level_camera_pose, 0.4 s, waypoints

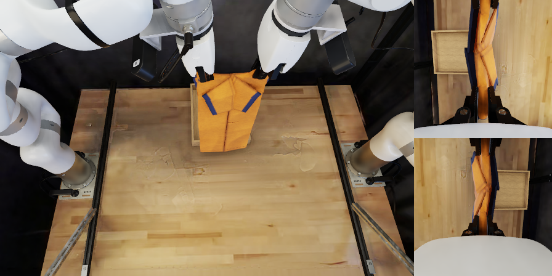R 119 477 395, -18 98 8, -5 -9 99, 12. L -2 481 392, 16 98 9, 4 9 -100, 12. Camera 964, 0 90 43, 100 0 0
R530619349482598508495491599012 L499620348516598509504509400012

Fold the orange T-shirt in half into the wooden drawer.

R529615352482598509495490599000 L500615351517598510504510401000
